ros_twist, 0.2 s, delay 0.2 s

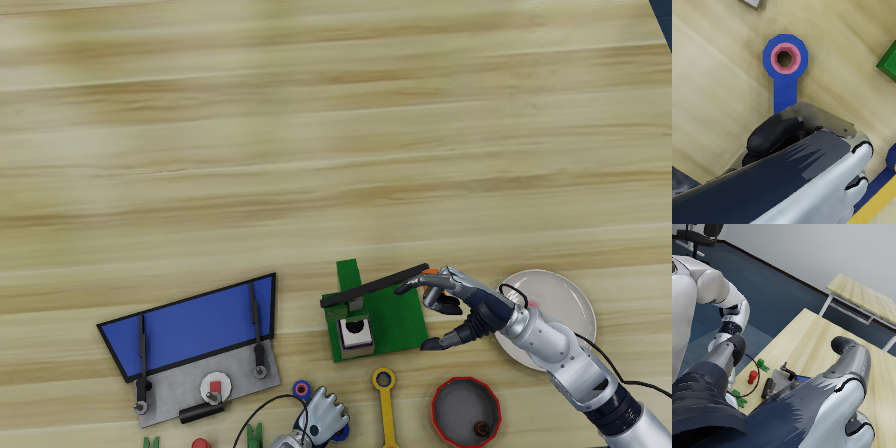R 243 -42 400, -35 93 -12, 85 37 38, 58, tips 17 60 138, 18 132 135, -1 78 86, -15 79 84, -29 84 78. L 179 77 14, 14 3 -99, 66 -75 7, 15, tips -4 85 130, -7 113 131, 4 82 83, 18 84 81, 32 88 73. Camera 71 45 1030, 43 0 -90, -5 -100 -2

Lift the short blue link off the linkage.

right_twist: {linear: {x: 0.029, y: -0.002, z: 0.008}, angular: {x: 0.13, y: 0.27, z: -0.05}}
right_gripper: {position: 0.062}
right_thumb: {thumb_x: 0.000, thumb_y: 0.000, thumb_z: 0.000}
right_index: {index_x: 0.000, index_y: 0.000, index_z: 0.000}
right_middle: {middle_x: 0.000, middle_y: 0.000, middle_z: 0.000}
right_ring: {ring_x: 0.000, ring_y: 0.000, ring_z: 0.000}
right_little: {little_x: 0.000, little_y: 0.000, little_z: 0.000}
left_twist: {linear: {x: 0.000, y: 0.000, z: 0.000}, angular: {x: 0.00, y: 0.00, z: 0.00}}
left_gripper: {position: 0.000}
left_thumb: {thumb_x: 0.000, thumb_y: 0.000, thumb_z: 0.000}
left_index: {index_x: 0.000, index_y: 0.000, index_z: 0.000}
left_middle: {middle_x: 0.000, middle_y: 0.000, middle_z: 0.000}
left_ring: {ring_x: 0.000, ring_y: 0.000, ring_z: 0.000}
left_little: {little_x: 0.000, little_y: 0.000, little_z: 0.000}
